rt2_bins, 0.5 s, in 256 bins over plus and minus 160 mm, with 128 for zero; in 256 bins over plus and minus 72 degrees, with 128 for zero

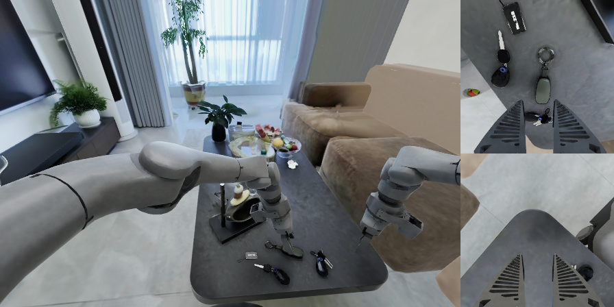R 420 -477 89, -2 -2 -100, -69 73 0, 58. L 442 -221 79, -12 -38 -92, 96 -29 0, 57. Base. Camera 45 23 753, 84 -3 -55, -3 -100 0

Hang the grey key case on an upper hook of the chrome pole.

0 128 128 128 128 128 128 130 136 122 99 127 127 128 132 128 128 128
